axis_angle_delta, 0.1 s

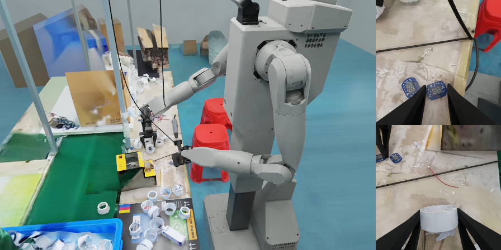R 526 -205 35, -7 74 -67, 99 13 3, 52. L 369 -86 14, 16 -62 -77, -97 -23 -2, 32. Base. Camera 459 1026 1024, -11 -82 -56, -99 13 0

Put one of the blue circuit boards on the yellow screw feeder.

right position: 0.0 -0.1 0.1; rotation: 0.22 0.97 0.06 0.1; gripper: 4.5
left position: -0.4 -0.1 -0.1; rotation: 0.13 0.99 -0.03 0.5; gripper: 2.4
base: 0.0 0.0 0.0
